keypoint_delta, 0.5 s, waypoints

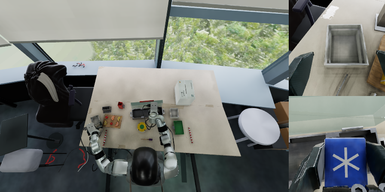R 66 967 335, 7 75 66, 100 -6 -3, 50. L -399 995 227, -33 51 79, 92 -1 39, 82. Camera 1050, -1 90 43, 100 1 0

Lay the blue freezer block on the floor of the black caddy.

R471510507490501491470506502 L500500500500500500500500500
